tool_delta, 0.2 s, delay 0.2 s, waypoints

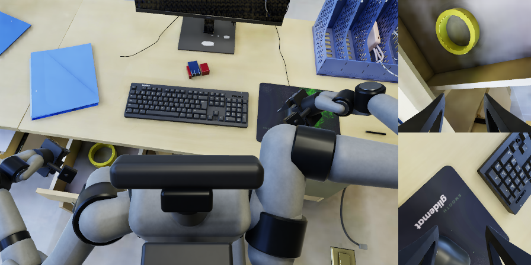R 278 759 449, -47 87 14, -58 -43 69, 50. L -442 868 358, 14 89 43, -54 44 -72, 41. Camera 859, 1 89 46, 100 -1 0

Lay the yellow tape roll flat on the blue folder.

R500500500500500500500 L538526589489495495501
